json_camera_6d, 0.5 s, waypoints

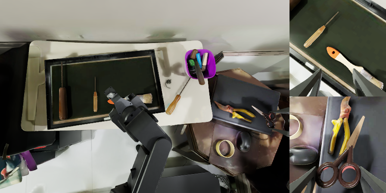R 563 105 668, -58 -2 81, 18 -98 10, 70. L -80 29 522, -44 -26 86, 72 -68 16, 52. Camera 768, 10 -19 -98
{"right": {"position": [0.563, 0.105, 0.668], "rotation": [-0.794, -0.204, -0.573, 0.179, -0.979, 0.101], "gripper": 0.070}, "left": {"position": [-0.080, 0.029, 0.522], "rotation": [-0.544, -0.684, -0.486, 0.715, -0.681, 0.157], "gripper": 0.052}}

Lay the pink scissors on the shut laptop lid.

{"right": {"position": [0.611, 0.118, 0.730], "rotation": [-0.817, -0.196, -0.542, 0.168, -0.981, 0.102], "gripper": 0.063}, "left": {"position": [0.004, 0.014, 0.536], "rotation": [-0.711, -0.387, -0.588, 0.391, -0.912, 0.127], "gripper": 0.067}}
